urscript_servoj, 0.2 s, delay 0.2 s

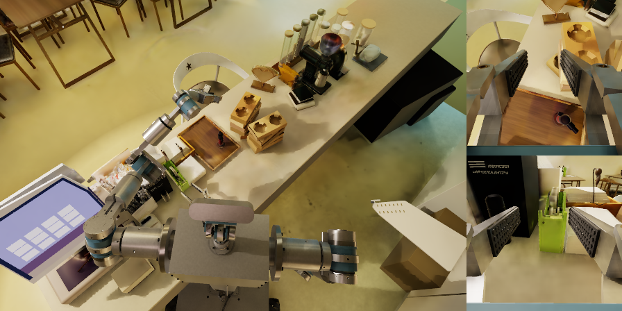R joints 104 -91 -144 -77 15 5 -3, 349 211 96, 59 79 -15, 80 -60 -1, 61. L joints -150 -94 133 -71 -23 75 -22, 766 100 330, 64 -31 -70, -43 -90 0, 41. Camera -162 -34 1406, 48 2 -87, 7 -100 2
servoj([1.8231, -1.5901, -2.5191, -1.3514, 0.2613, 0.0915, -0.0587]) # right
rq_move(89) # right
servoj([-2.6245, -1.6458, 2.3282, -1.2454, -0.4027, 1.3176, -0.3821]) # left
rq_move(143) # left

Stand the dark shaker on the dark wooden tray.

servoj([1.7632, -1.5413, -2.5232, -1.5194, 0.2526, 0.2144, -0.0716]) # right
rq_move(85) # right
rq_move(141) # left
